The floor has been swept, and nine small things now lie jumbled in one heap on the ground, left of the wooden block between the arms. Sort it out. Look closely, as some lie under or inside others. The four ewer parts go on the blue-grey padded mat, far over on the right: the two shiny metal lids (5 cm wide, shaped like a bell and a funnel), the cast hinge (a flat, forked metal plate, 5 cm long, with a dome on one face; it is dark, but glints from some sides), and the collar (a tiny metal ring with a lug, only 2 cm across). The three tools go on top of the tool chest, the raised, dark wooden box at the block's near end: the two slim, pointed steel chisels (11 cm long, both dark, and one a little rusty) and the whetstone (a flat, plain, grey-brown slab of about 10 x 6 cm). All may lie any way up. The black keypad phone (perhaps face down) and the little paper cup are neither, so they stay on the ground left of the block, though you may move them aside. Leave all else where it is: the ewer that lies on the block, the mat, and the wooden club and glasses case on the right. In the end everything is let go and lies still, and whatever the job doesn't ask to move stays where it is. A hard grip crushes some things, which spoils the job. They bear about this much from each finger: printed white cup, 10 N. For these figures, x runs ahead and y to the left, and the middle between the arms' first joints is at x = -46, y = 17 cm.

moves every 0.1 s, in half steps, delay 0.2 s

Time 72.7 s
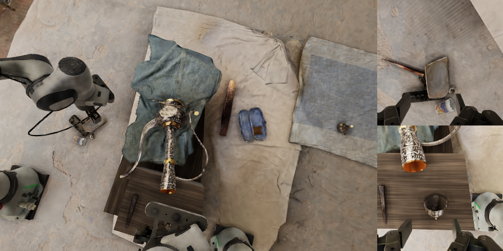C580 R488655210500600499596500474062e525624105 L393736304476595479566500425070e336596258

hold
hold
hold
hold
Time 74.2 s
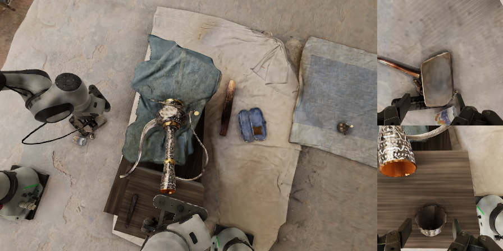C580 R489672211501600499596498472062e526628102 L386750298478596482566501425070e337597261

R491528496503496503500 L507540492
R489524496501494504500 L505536495
R489518494500494502500 L505532495
R489516496500494502500 L505528495
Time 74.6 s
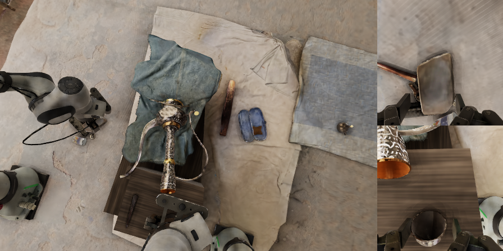C580 R490676211501600500596499471062e526630101 L386754297478596482566501425070e338599264

R489510496500494502500 L507524496
R489508496500494502500 L507522496
R489506494500494502500 L509520496
R489506494500494502500 L510520498
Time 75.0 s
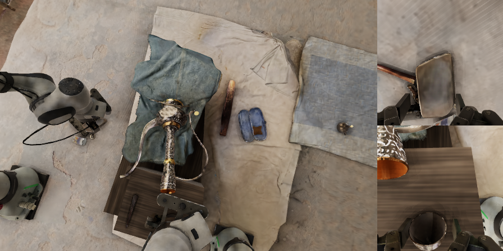C580 R490677211501600500596499471062e527630100 L385755297478596482566500425070e338600265

R489506494500494502500 L510520498
R489506494500494502500 L508518498
R491506496500494502460 L508514500498500500460
R495504497502496502460 L507508503500500500460
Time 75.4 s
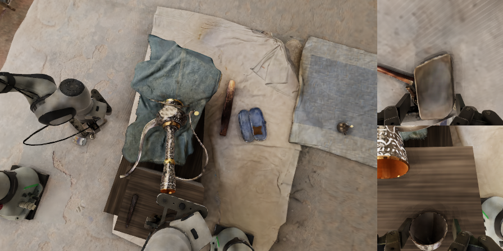C580 R489677211500600500596500472062e527631100 L386757296478596481566500425070e339600266

R498502498500498500460 L505502505500500500460
R500502500500500500460 L503498505500500500460
R500502500500500500460 L500486502500500500460
R500502500498500500460 L500474502500500500460
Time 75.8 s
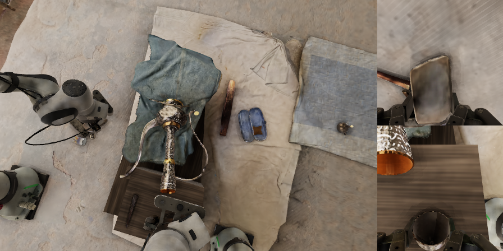C580 R488678211500600501597500474050e526632099 L386758297478596481566500425058e340601267

R500490500 L500448500
R500476500 L497422497
R500444498 L499374486
R500414498 L499334476
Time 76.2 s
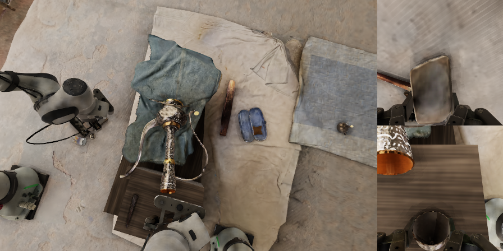C580 R488678211500600501597500474050e526632099 L387757298478596481566501425058e339600264

R530376506 L509314441503496495490
R567350514 L517310410507490492490
R628376531495502495490 L523320380508488492490
R674414546493502495490 L521334364510486492490
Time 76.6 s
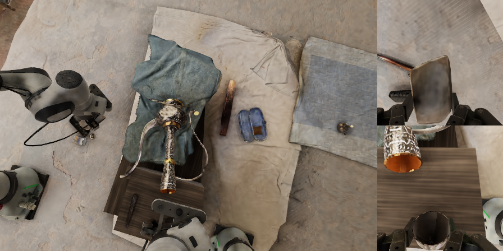C580 R489666210498600503597503475050e527630100 L393735294480596480569499428058e334594249

R703452556491504496490 L522346358510484492490
R715476557489504496490 L522352360510480492490
R717500565489504496490 L525356363510478492490
R715514575491504496490 L528358365510478492490
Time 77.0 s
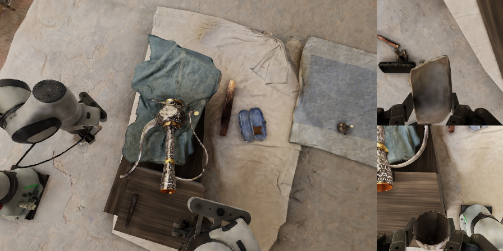C580 R515656216498600504597503475050e527626103 L400712275484597482574500433058e325590224

R708538587491504496490 L534358366510478492490
R701558595491504496490 L540356366508480490490
R692580601491502496490 L544356365508480490490
R685596605489502494490 L546356365506480490490
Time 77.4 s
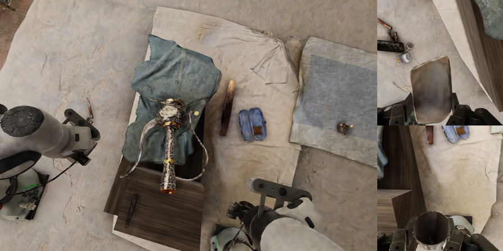C580 R544660227498600505597504475050e528617110 L406691256488598486581502441058e315592207

R681604605489502494490 L563368367506478490490
R681610607487502495490 L582378369506478490490
R683610607487502495490 L613406379507478492490
R686612609487502495490 L635428388505478493490
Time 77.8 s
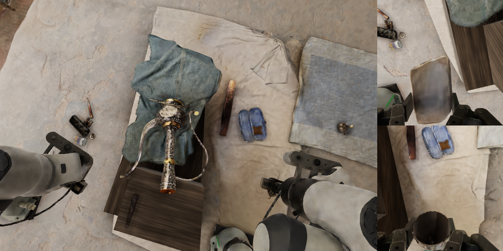C580 R568674242498600506597504475050e531604125 L416671238493599492587502451058e311595199

R688612610487502495490 L662460407501478496490
R689612614487502495490 L681484427497480497490
R693614615487500495490 L681502450496484501490
R648584584485500495490 L644496464490490500490
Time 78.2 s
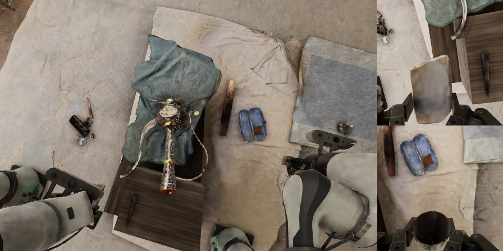C580 R590691257497600507596504474050e540593148 L436663223498600501593502463058e320594204

R648588584485500495490 L619482462483494498490
R604560561489500494490 L607480466481492496490
R621572574491498496490 L614486459483492496490
R639588584493498497490 L622502442484490500490e656576652
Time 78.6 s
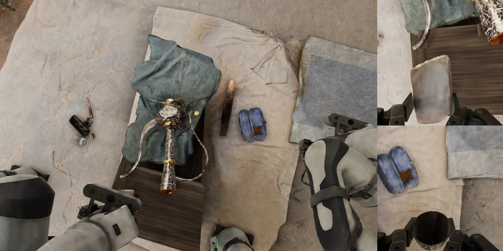C580 R609703269498600503596502474050e552589172 L455663221499600507595503469058e338593225

R664610601493500497490 L598514444485494505490
R682630611492500500490 L572512453491496506490
R688644618490500500490 L537494471495498505490
R687650623490500500490 L512474491
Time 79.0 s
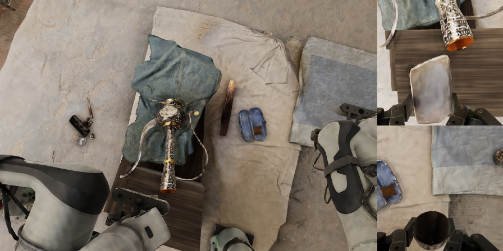C580 R626712279500600504597502474050e561595191 L472667214501600500597500474058e355600246

R671642616492500500490 L496466501
R652630606492498500490 L490470502
R614604581492498502490 L487478499
R581580560493498504490 L487482497
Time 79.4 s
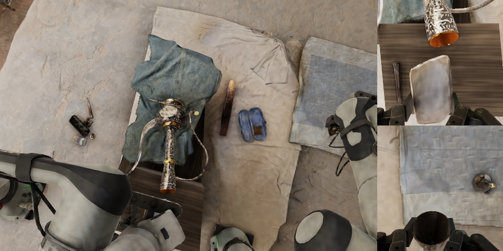C580 R651729294501600503596500473050e575608212 L475666214500600499597500476058e361604247

R547554537495498503490 L487484495
R523536522495498503490 L489488496
R508528508495498503490 L492492500
R502526502493500506490 L495496503
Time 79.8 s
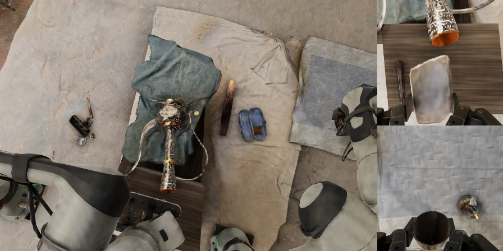C580 R660735302502600503596499474050e583619221 L474664213499600499597500475058e361604247

R502528500493500506490 L497498503
R502530498493500506490 L497502503
R504530501495500503490 L498504502
R507526503 L498504502
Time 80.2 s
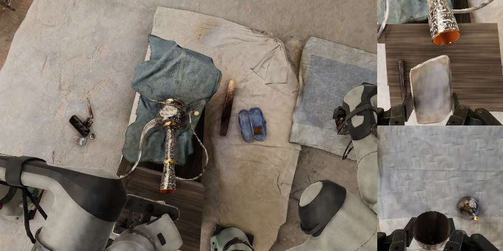C580 R660735302500600502597500474050e583621222 L473663213500600500597500475058e361604246

R505516503 L498504502
R504506501 L498504502
R500496500
R500492498
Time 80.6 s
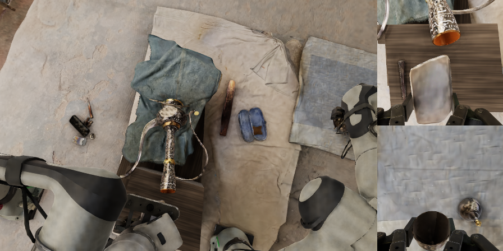C580 R661740302499600500597501474050e585624223 L473664213500600500597501475058e361604246

R497492497
R497494495
R497496495
R497496495
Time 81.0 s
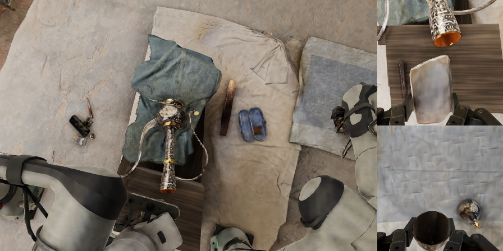C580 R661739303499600500597501474050e585624223 L473664213499600500597501474058e361603247

R497496495
R497496495
R497496495
R497498495
R497500495
R497502495
R497502497
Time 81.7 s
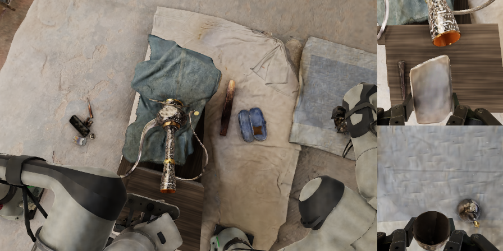C580 R661738302499600500597501474050e585624223 L473664213500600500597500474058e360603246

hold
hold
hold
hold
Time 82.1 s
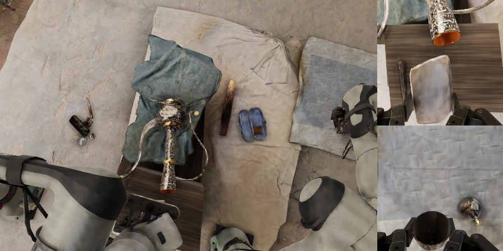C580 R660739302499600500597501474050e585624223 L473664213500600500597500474058e360603247

hold
R498514502 L500512500
R497530503 L500522500
R493550504 L500542500
R493566506 L500556500
R497570507 L498560500
R502568508 L498556500
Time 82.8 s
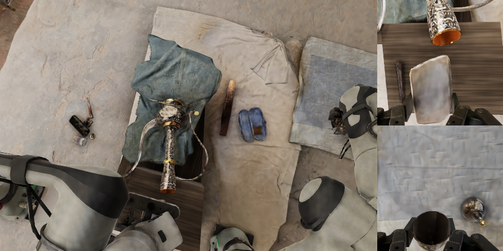C580 R658742301499600500597501474050e585624223 L473668213500600500597500474058e360603247

R506558509 L500546500
R508548510 L502538500
R510538510 L504528499
R510532510 L506524501
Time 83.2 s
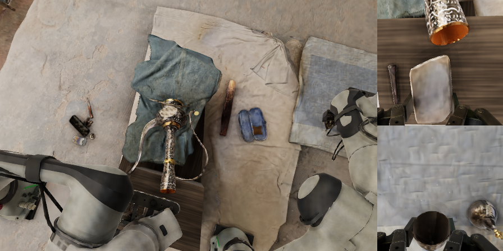C580 R657750301499600499597501475050e585627225 L473676213499600499596501473058e360603248

R510526510 L506520501
R511524512 L506516501
R511520512 L508514500
R511518512 L508512500
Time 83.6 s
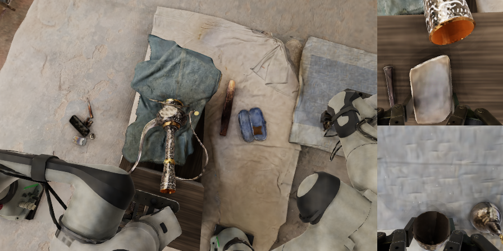C580 R657753301499600499597501475050e586628226 L472679213499600499596501473058e360603249

R511516512 L508508498e505502493
R511516512 L508506498
R510516510502502500515 L508504498
R508512510502502500515 L507500494
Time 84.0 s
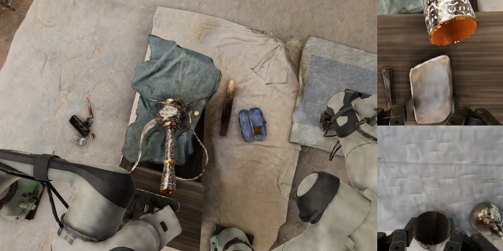C580 R657754301499600499597501475050e586628226 L472680214499600499596501474058e360603249

R508506508502500500515 L507500492502500500514
R506502507500500500509 L505498493502500500513
R503486503 L505496495502498500513
R498472500 L504496499502498498509
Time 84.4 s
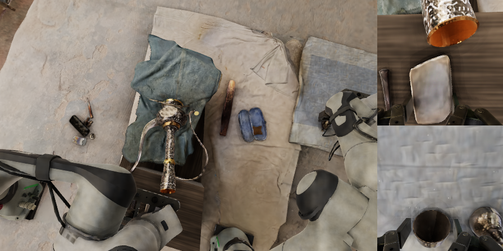C580 R658756302500600500597500474064e587630227 L473682213499600500596501473061e360603248

R497442497 L502484502
R492416492 L500476502
R491382486 L500450502
R487360480 L496426501
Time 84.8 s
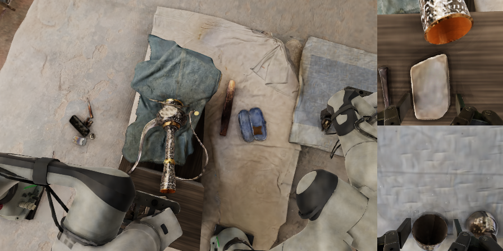C580 R660751305501600501597499474064e586629226 L474679213501600501596499474070e359603247

R487374476 L465400508499508504500
R486402474 L435384512499518504500
R488444474 L390410528499536504500
R488478474494500499500 L397450535503532503500
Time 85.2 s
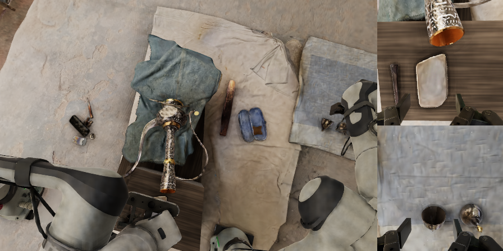C580 R660733306500600503596501474064e584623223 L472667213501600499596499472070e355600244

R490496474492500500500 L386486548507532503500e360438357
R490500474492500500500 L394520548511528504500e372458321
R490500474492498500500 L373526557513536501500e359482269
R490498474494498499500 L398520559516528497500
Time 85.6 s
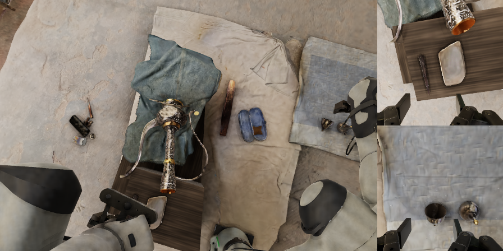C580 R660730306499600503596501473064e584621221 L459657214500600494591498458070e342594236

R493498477494498499500 L372510569517534494500
R492494481 L350514570515546495500
R491492488 L321526572510558498500
R492490493 L322560584506564499500
